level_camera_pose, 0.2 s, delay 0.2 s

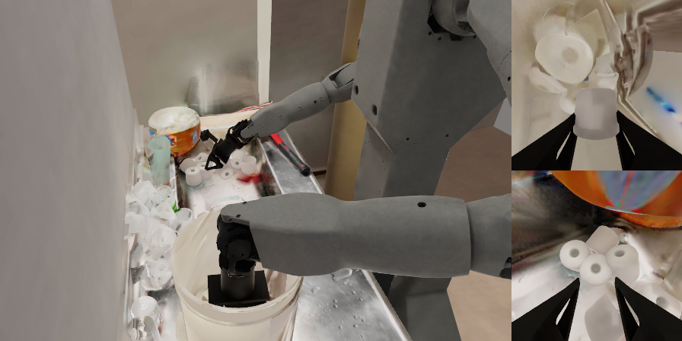R -179 845 1236, -66 74 13, 20 0 98, 56. L -32 637 417, -1 100 -9, 99 2 14, 48. Base. Camera 909, 0 58 81, 100 0 0
R455711559434574513520500598056 L492659354499600491599502514048 B500500500

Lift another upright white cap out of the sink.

R454714560434574513520500598057 L492661354498599490599503512006
